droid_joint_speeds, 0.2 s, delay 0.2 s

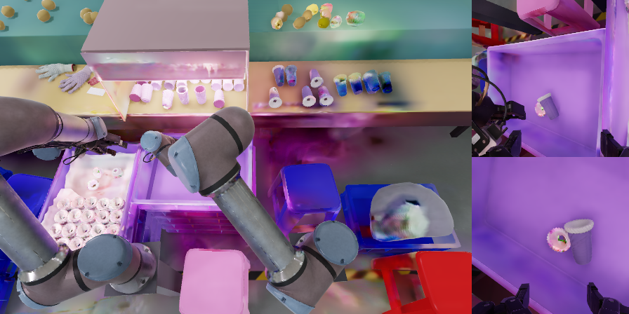R joints 131 -36 90 -155 -116 17, 533 179 -107, 43 -22 -88, -29 89 -36, 68. L joints 108 -61 115 -133 -127 24, 477 427 2, 5 -63 -78, 5 78 -63, 88. Camera -150 -45 937, 51 -1 -86, -6 -100 -2

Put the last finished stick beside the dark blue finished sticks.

[0.01, 0.04, -0.07, 0.07, 0.00, 0.00, 0.22, 0.00, 0.00, 0.00, 0.00, 0.00, 0.00, 0.00]
